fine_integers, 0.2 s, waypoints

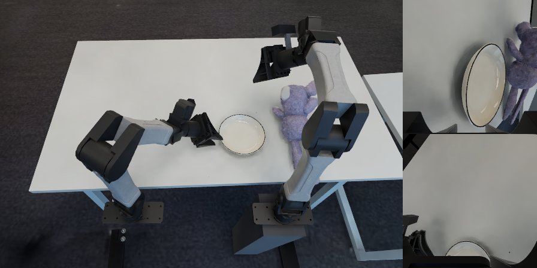R 402 -179 228, 39 62 -68, 54 -76 -38, 57. L 251 -32 59, 31 -73 -61, 9 -61 78, 41. Camera -184 33 846, 51 -1 -86, 1 -100 1
40194,-17877,22804,-23931,-5646,-7665,5715,25074,-3194,5870,22250,2748,3107,4063

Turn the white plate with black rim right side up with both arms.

40198,-17885,22800,-23927,-5669,-7672,5674,24873,-844,9252,22817,2434,4722,5006
